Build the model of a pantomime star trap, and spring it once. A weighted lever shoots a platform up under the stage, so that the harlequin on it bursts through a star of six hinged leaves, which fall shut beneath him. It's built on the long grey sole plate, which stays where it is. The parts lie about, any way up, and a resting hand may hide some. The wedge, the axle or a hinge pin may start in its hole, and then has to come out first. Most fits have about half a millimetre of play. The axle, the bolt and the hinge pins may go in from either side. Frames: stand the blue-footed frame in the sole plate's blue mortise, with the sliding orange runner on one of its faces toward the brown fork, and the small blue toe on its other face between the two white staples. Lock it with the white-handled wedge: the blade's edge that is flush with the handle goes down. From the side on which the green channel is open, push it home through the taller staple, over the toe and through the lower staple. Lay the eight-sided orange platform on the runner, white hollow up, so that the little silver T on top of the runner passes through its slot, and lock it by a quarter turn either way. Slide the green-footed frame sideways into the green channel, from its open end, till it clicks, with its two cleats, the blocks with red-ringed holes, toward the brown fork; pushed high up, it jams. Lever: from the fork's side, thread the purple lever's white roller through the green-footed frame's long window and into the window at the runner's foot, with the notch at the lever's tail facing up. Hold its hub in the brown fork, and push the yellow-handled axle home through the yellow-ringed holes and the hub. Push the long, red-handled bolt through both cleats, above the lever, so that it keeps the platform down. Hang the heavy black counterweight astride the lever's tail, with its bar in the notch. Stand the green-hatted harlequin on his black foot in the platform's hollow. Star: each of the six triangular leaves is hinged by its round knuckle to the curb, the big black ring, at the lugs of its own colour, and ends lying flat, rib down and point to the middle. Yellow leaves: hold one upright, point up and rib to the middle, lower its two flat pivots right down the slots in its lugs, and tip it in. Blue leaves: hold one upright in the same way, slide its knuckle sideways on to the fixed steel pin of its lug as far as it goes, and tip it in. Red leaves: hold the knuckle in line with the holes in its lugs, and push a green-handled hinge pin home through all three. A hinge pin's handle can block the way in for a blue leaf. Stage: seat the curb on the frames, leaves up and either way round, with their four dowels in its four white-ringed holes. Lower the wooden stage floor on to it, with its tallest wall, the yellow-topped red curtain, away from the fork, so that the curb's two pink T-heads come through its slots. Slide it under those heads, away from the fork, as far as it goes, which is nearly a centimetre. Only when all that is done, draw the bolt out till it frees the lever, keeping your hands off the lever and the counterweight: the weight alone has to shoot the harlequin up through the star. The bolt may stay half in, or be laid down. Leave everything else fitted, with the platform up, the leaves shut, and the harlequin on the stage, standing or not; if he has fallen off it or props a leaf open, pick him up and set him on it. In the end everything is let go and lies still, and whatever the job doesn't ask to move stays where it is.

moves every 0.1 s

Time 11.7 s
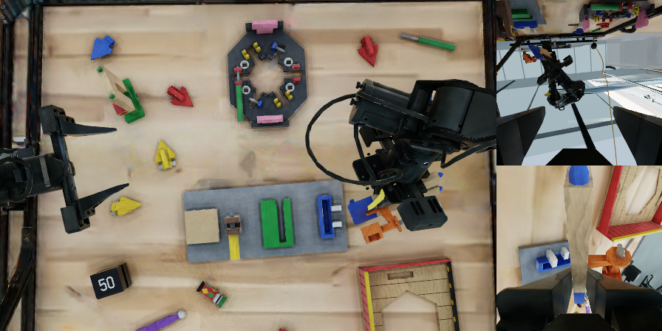C586 R545688246480580444524448418012 L447671264597508522479493598080

R488501495485522473490
R488502496486522473490
R488502496487522472490
R488503496488521471490
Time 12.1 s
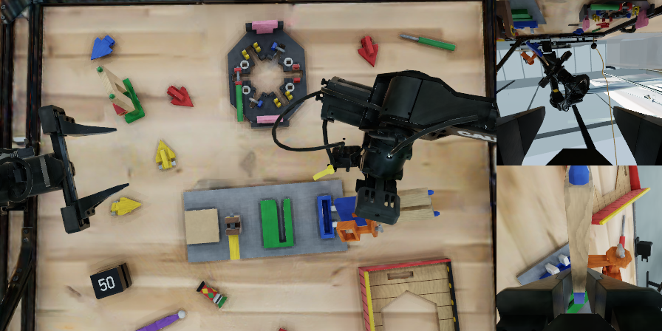C586 R541689244489574434477434429012 L447671264597508522479493598080

R487503496488521470490
R488504496489521471490
R488504496490520471490
R488505497491518472490
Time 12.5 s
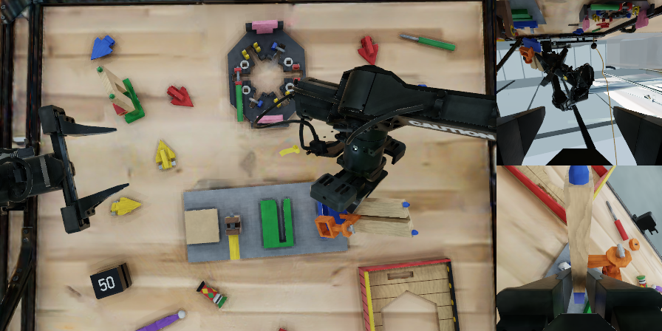C586 R536691242497566425433443452012 L447671264597508522479493598080

R488506497492516472490
R489506497493515474490
R490506498494514476490
R491505498495513477490
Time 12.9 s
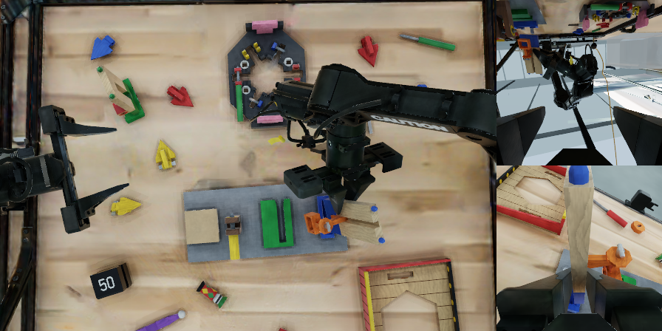C586 R532694241503559419409468473012 L447671264597508522479493598080

R491505498495511479490
R492505499496510482490
R494505499497508485490
R495504499498506488490
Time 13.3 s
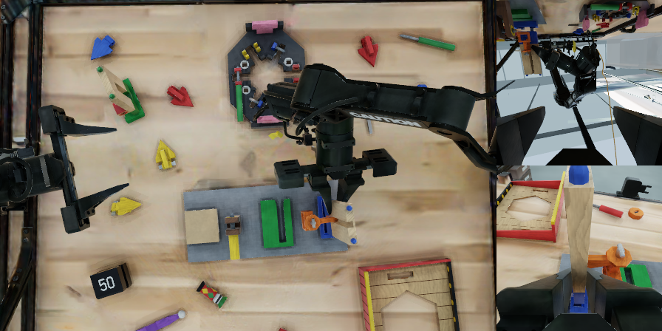C586 R529696241506553415401494489012 L447671264597508522479493598080

R496503499498504491490
R498502499499503495490
hold
hold
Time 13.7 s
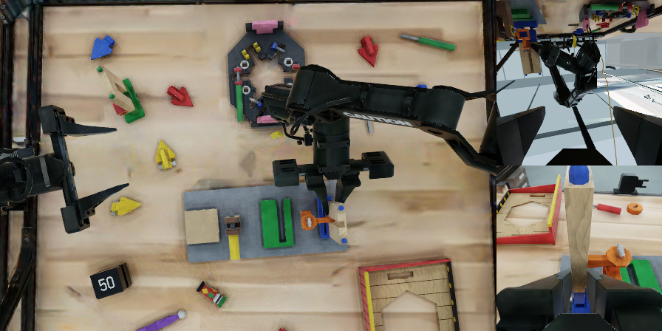C586 R528697240507551414400500492012 L447671264597508522479493598080

hold
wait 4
R499500501499500499490
R499500501498500498490
R499503501
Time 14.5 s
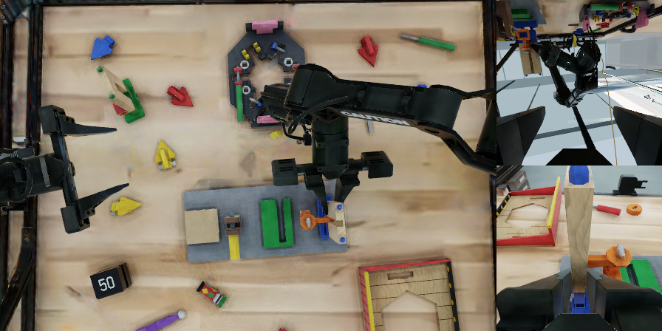C586 R528697241507550414400502493012 L447671264597508522479493598080

R499505500
R500503500
R500503500
R500505500
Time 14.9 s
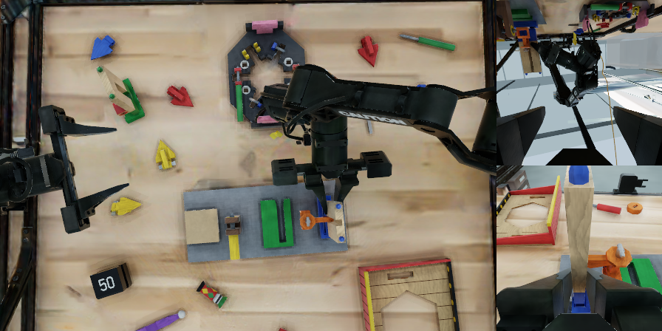C586 R528698241507550413400502493012 L447671264597508522479493598080

R500504500
R500504500
R500504500
R500504500
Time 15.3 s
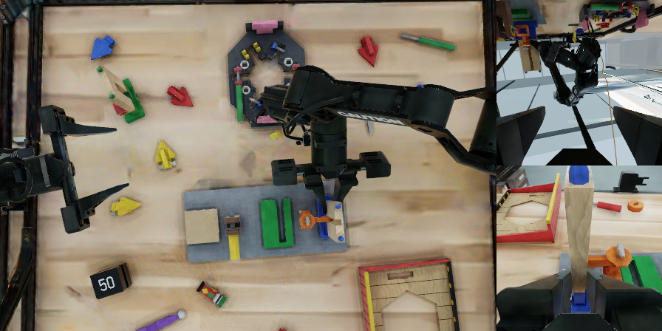C586 R528699241507550413400502493012 L447671264597508522479493598080

R500503500
R500503500
R500505500
R500504500
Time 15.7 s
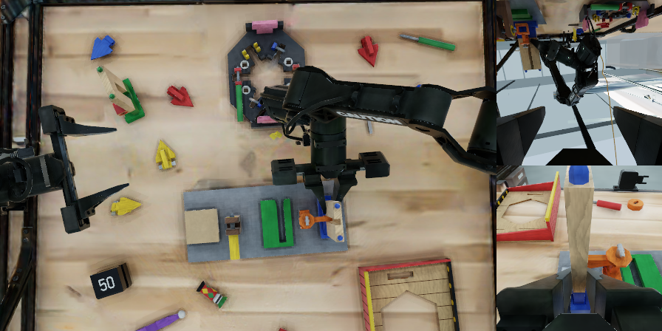C586 R528700241507550413400501493012 L447671264597508522479493598080

R501505500
R501505500
R500505500
R500504500
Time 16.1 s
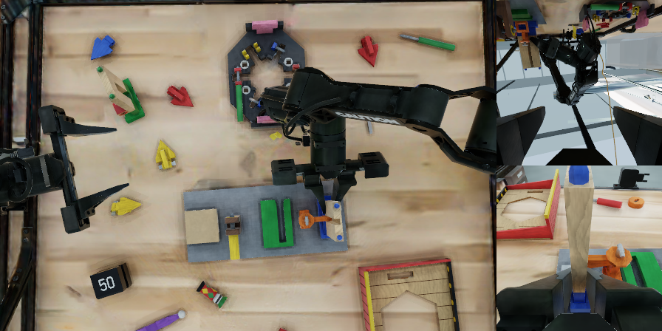C586 R528702241507549413400501493012 L447671264597508522479493598080

R500505500
R500504500
R501504500
R501505500
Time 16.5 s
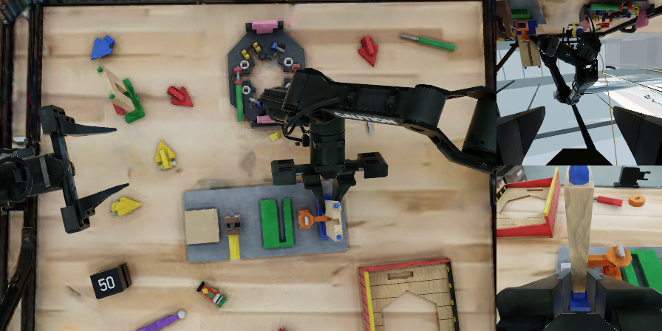C586 R528703241507550413400501493012 L447671264597508522479493598080

R500504500
R500502500
hold
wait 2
R500501500500500500518
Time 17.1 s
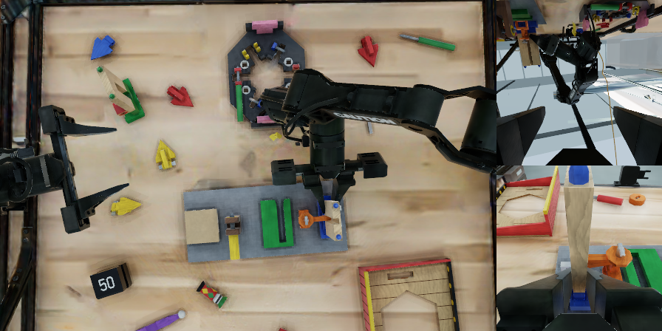C586 R528704241507549413400501493013 L447671264597508521479493598080

R500501500500500500518
R500501500500500500515
hold
hold
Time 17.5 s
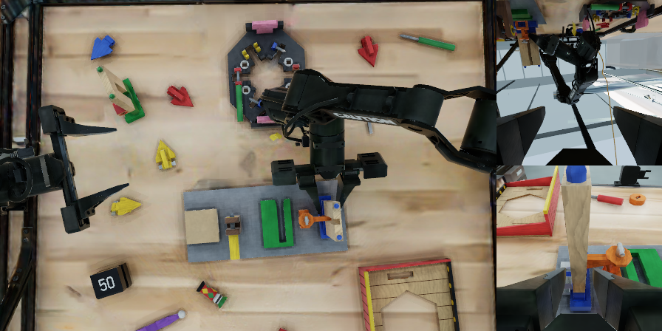C586 R528704241507549413400501493028 L447671264597508521479493598080

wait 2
R501495500
R501489500
R500482500
R500478500
R500477500
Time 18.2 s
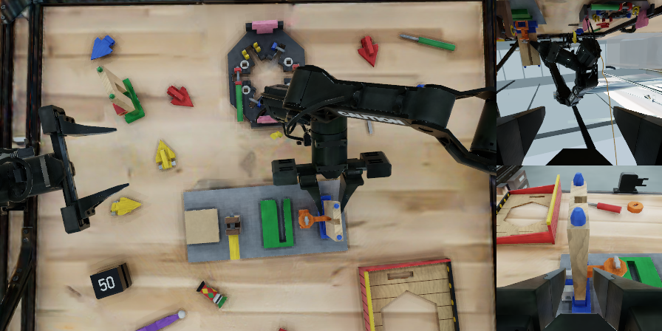C586 R528698241507549413400502493028 L447671264597508521479493598080

R500478500
R499486501
R499495500
R500499500
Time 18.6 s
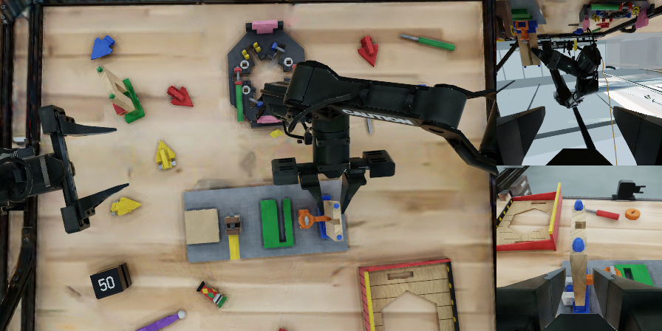C586 R528693241507549413400502493028 L447671264597508521479493598080

hold
R500501506502500501500
R502508523507499503500
R505516545513499506500
R510523566518499507500
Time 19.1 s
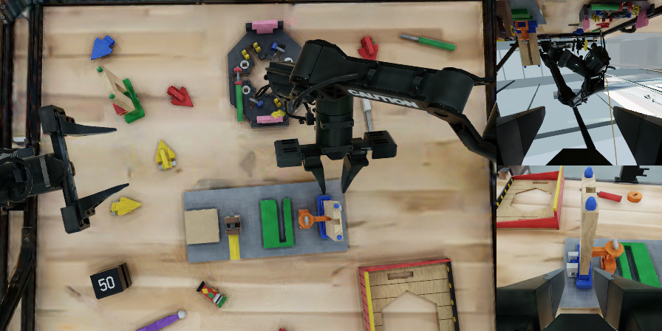C586 R529698253505560420400498492028 L447671264597508521479493598080

R516526579521498506500
R523525585523497504500
R530523584523497501500
R532518575520498499500
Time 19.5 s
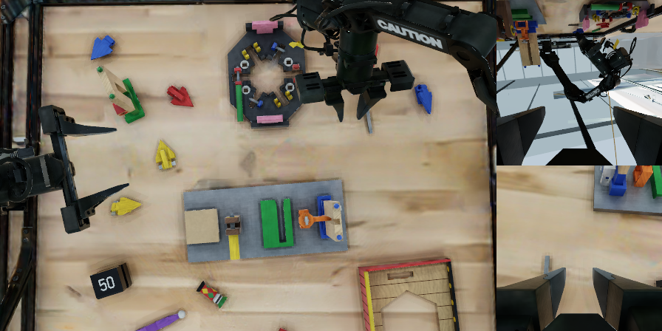C586 R540708286505581441401497487028 L447671264597508521479493598080

R529513560515499498500
R519507536510499498500
R508502514504499499500
R501500503
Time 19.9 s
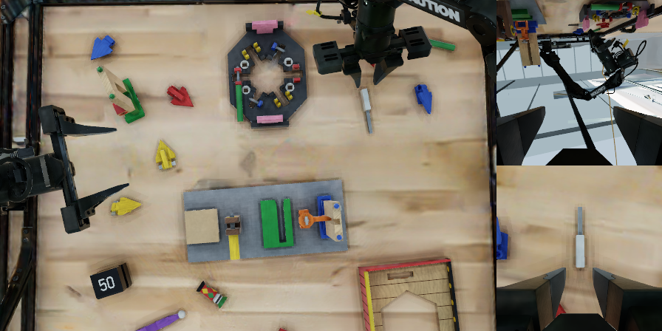C586 R546710298508587451401501485028 L447671264597508521479493598080

hold
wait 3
R500501499
R500503498
R501505497
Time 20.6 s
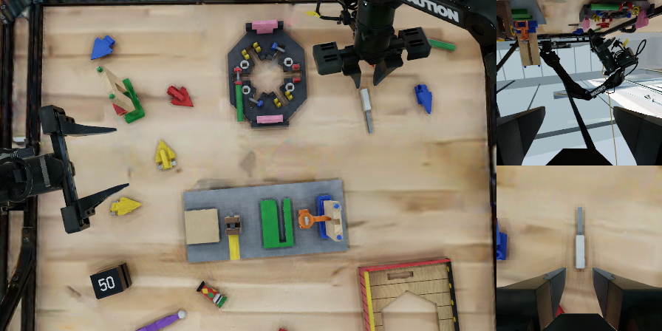C586 R546711298508587451401501485028 L447671264597508521479493598080

R501504498
R500503498
R500504497
R500504497
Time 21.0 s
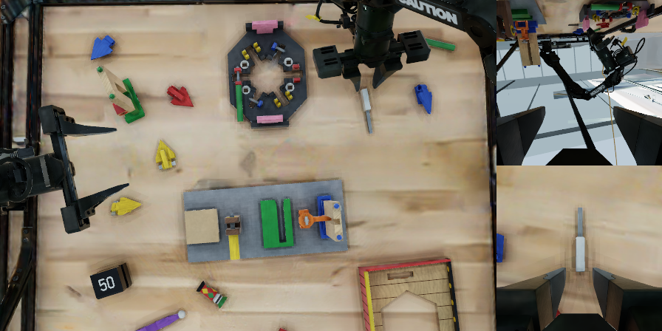C586 R547712297508587451401500484028 L447671264597508521479493598080

R500503497500501501500
R500503498
R501504498
R501504497
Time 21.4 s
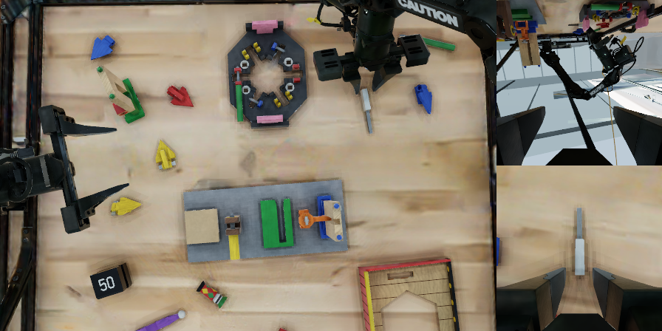C586 R547714296507587451401499485028 L447671264597508521479493598080

R501504498
R500504498
R500503498
R500504497
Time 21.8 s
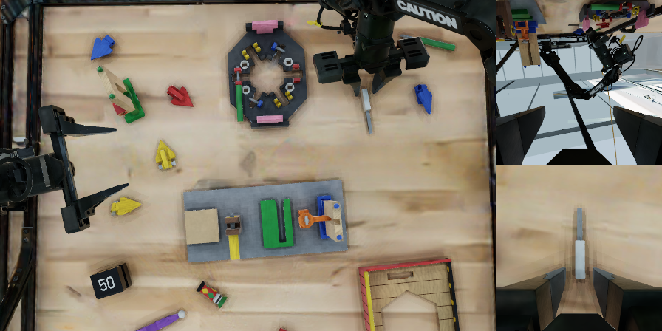C586 R547716295507587451401499485028 L447671264597508521479493598080

R501504497
R500502498
hold
R500500500500500499472
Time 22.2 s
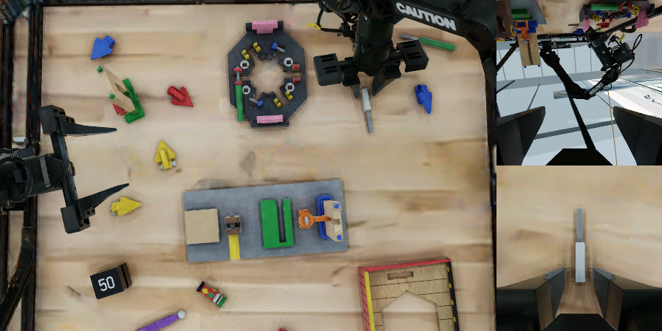C586 R547716295507587451401499485023 L447671264597508521479493598080

R500500500500500500472
R501500500500500500483
R501500500500500500491
R500500501500500500491
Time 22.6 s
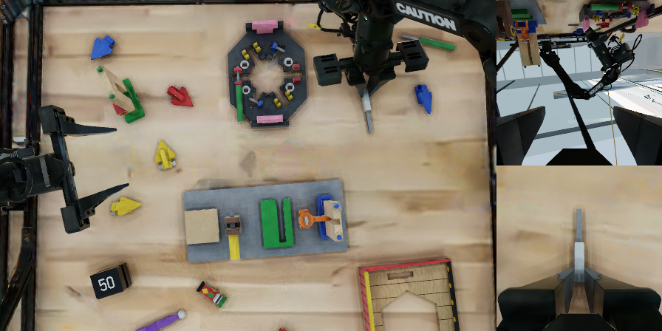C586 R547716295507587451401500485010 L447671264597508521479493598080

R500500500500500500491
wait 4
R500495500
R500489500
R500483500
R500481500
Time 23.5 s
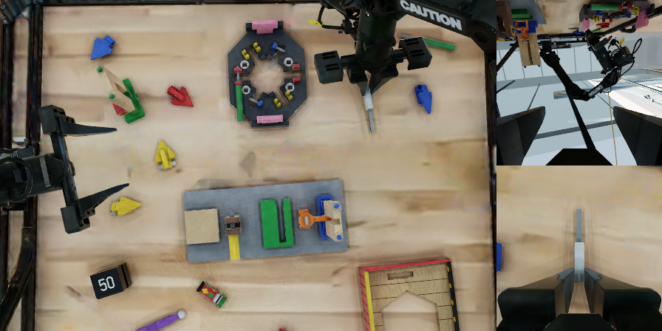C586 R547712295507587451401500485010 L447671264597508521479493598080

R500488500
R500496500
hold
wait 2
R495500494
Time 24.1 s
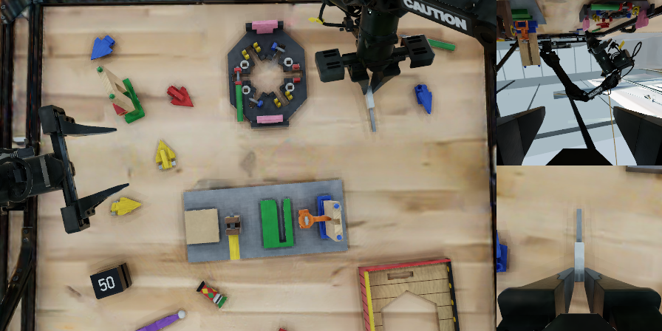C586 R547710295507587451401500485010 L447671264597508521479493598080

R482501479501502500491
R469503458501504500491
R464503441500505500491
R467502435499504500491
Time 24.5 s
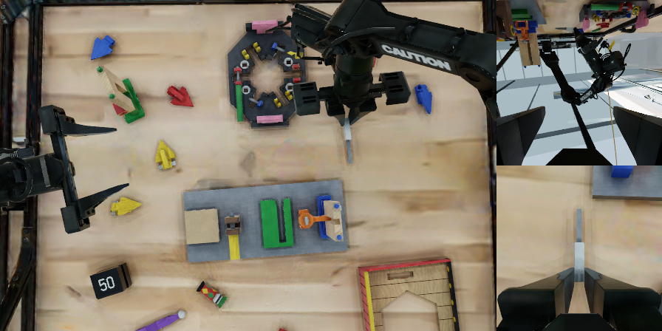C586 R535711277505588452401500490010 L447671264597508521479493598080

R475502442498503500491
R486501461498503500491
R495500483
R499499497
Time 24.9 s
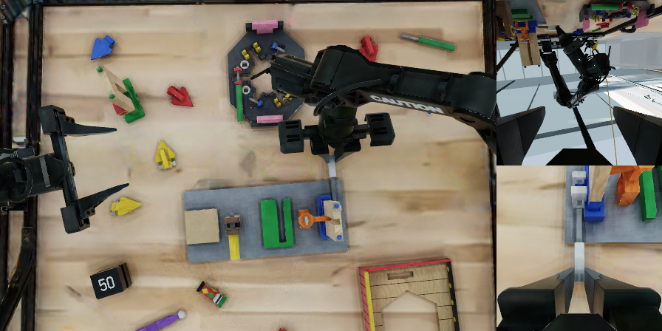C586 R530711264504587450400500493010 L447671264597508521479493598080

R500500500
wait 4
R500500498
R500500496501500499491
R500501497
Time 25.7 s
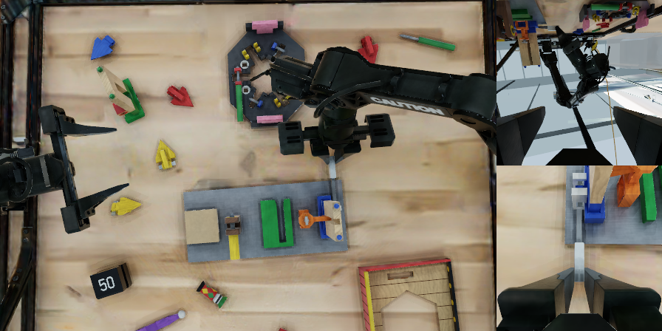C586 R530711263504587451400501493010 L447671264597508521479493598080

R499500498
R500500498
R500500497
R500500497
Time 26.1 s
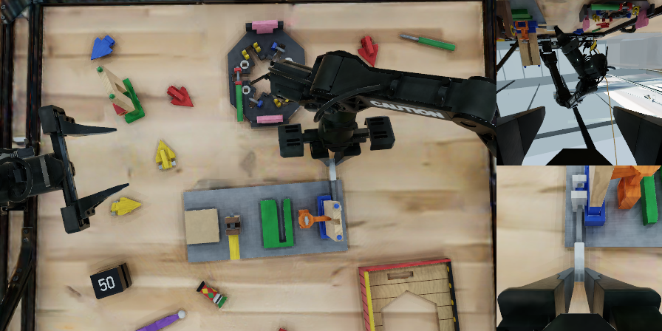C586 R530711262504587451400501493010 L447671264597508521479493598080

R500500497
R500500497
R500500498
R500500498
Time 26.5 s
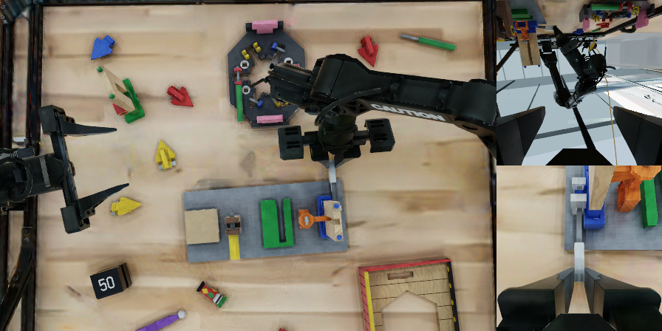C586 R530711261504587451400501493010 L447671264597508521479493598080

R500500497
R500501497
R500501496
R501500496
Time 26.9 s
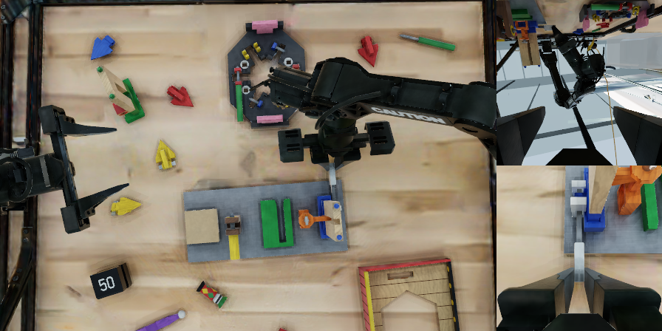C586 R530712260504587451400501493010 L447671264597508521479493598080

R500499496
R500500496
R501500495
R501500496
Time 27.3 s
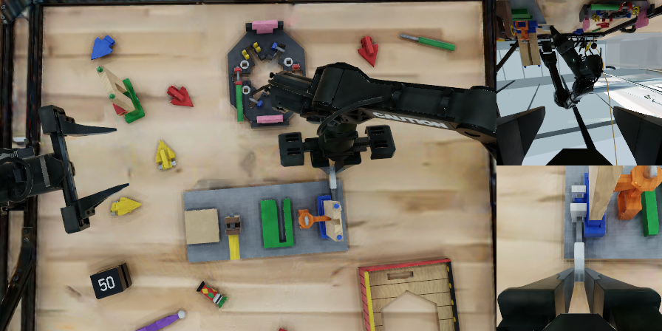C586 R530711259504587451400501493010 L447671264597508521479493598080

R500501496
R500501495
R501501495
R501500495
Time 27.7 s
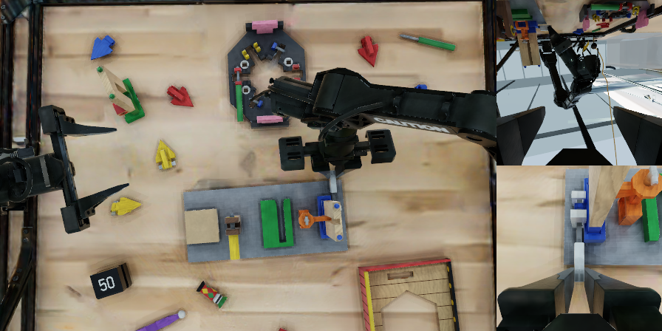C586 R531712257504587451400501493010 L447671264597508521479493598080

R501500495
R501501495
R500501495
R500501495
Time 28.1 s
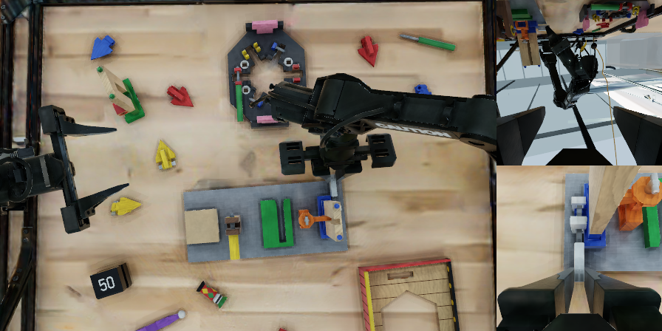C586 R531712255504587451400501493010 L447671264597508521479493598080

R501501495
R501500495
R501501496
R501501496
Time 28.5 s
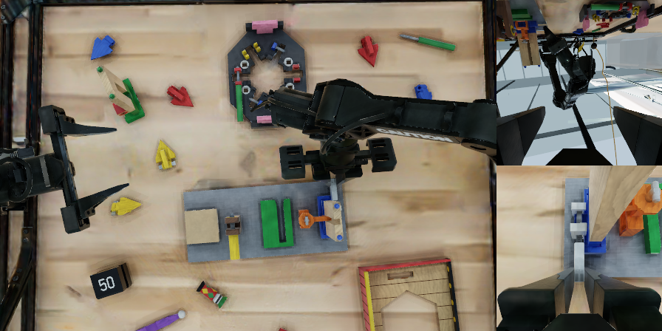C586 R531712253504587451400501493010 L447671264597508521479493598080

R501500496
R501501495
R500501495
R501501495
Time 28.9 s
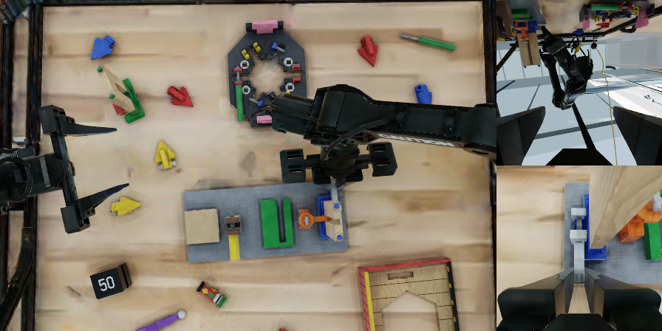C586 R531712252504587451400501493010 L447671264597508521479493598080

R501501498
hold
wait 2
R500500499500500500518
R500500499500500500518
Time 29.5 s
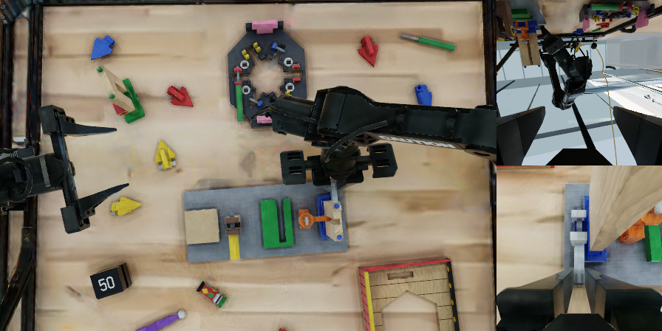C586 R531712251504587451400501493018 L447671264597508521479493598080

R500501500499500500515
hold
hold
hold
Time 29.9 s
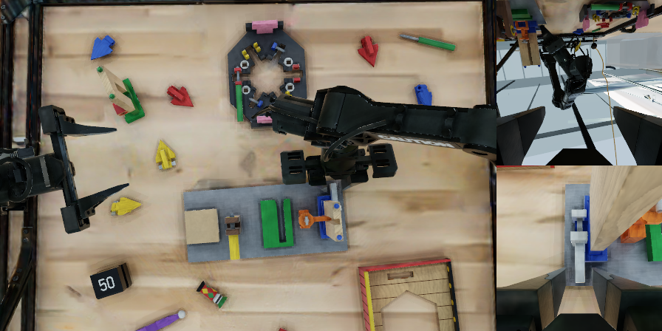C586 R531712251504587451400501494026 L447671264597508521479493598080

hold
R499492503
R497484506
R495472511
R496465513
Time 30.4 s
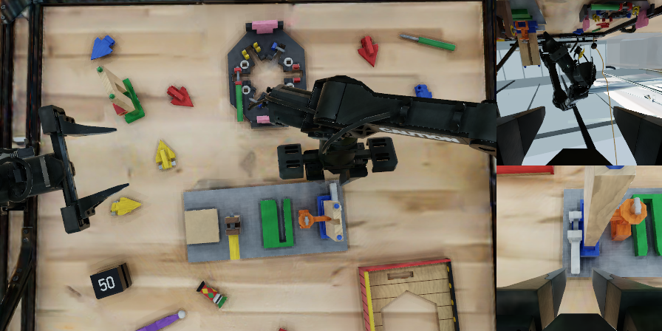C586 R529705254504587451400501494027 L447671264597508521479493598080

R487457507501501501520
R478454499502501500520
R480469492502501500512
R486487491
